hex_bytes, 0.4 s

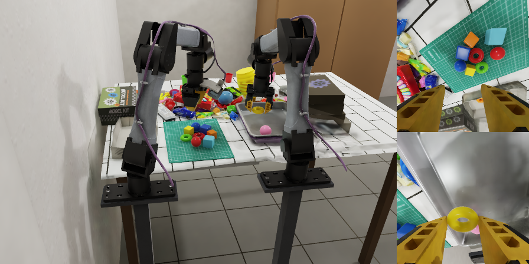R 230 524 1146, -1 100 2, 97 2 -22, 46. L -9 481 1093, 2 100 4, -33 4 -94, 57. Camera 603, 0 48 88, 100 0 0

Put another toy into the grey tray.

7788CEA687CF75C841FF88F17DC9217B580E90261A
